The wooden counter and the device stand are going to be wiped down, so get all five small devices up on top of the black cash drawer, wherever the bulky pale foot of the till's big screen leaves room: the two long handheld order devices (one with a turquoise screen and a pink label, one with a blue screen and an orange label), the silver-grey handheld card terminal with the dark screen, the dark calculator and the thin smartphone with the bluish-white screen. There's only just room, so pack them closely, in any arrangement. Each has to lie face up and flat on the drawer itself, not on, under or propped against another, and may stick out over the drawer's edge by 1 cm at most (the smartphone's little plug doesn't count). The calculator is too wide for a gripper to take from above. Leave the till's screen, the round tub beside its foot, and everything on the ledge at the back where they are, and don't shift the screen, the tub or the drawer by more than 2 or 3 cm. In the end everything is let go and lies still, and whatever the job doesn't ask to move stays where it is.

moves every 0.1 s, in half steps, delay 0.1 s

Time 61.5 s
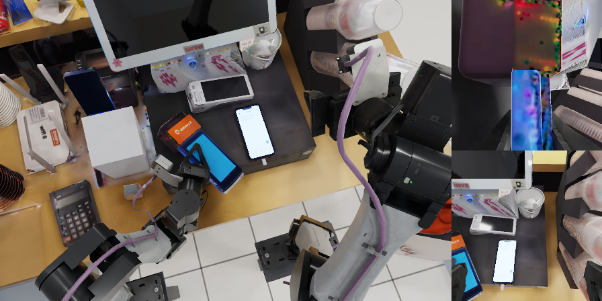C570 R546627323475556579595500530089 L483703325509514599535407510023

L499508502499500502508
L497514501
L497514501497500503510
L498518499496500505507
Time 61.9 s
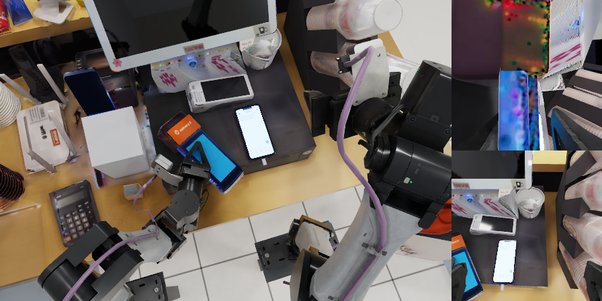C570 R546627323475556579595500530089 L483702325510511599533406508034

L496522499494500506511
L496526499493500508508
L496528499491500508511
L496532499491500510507
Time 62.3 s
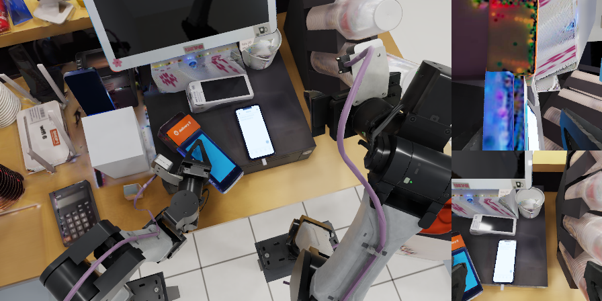C570 R546627323475556579595500530089 L484701326510509599531405505048

L494534498490500511510
L495538496488500511507
L495538496487500513500
L495538496487500513500
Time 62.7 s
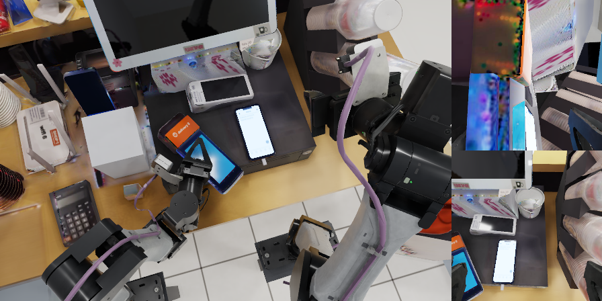C570 R546627323475556579595500530089 L484700326510508599531405504059

L495538496487500513500
L495538496487500513500
L494536498488500511500
L494534498488500511500
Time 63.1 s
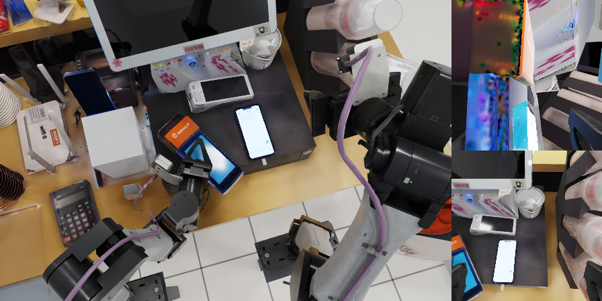C570 R546627323475556579595500530089 L484701326510508599531405505059

L494532498488500511500
L494532498488500511500
L494532498488500511500
L494530498491500510500
L494528498491500510500
L494528498491500510500
L494528498491500510500
L494528498491500510500
L494528498491500510500
L494528498491500510500
L494528498491500510500
L494528498491500510500
L494528498491500510500
L494528498491500510500
L495522496493500508500
L494516494494500504500
L492512491
L489510488497500503500
L487510483
L483510480
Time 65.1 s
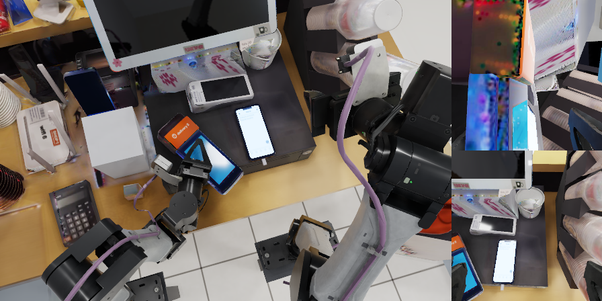C570 R546627323475556579595500530089 L483701325511508599530405505059

L481508479
L480508479
L479506481498498506500
L481504481
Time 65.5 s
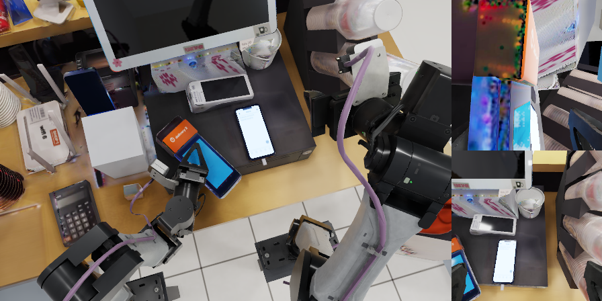C570 R546627323475556579595500530089 L482702323511509599530405505059

L483504486
L489502490
L490502492
L491504495
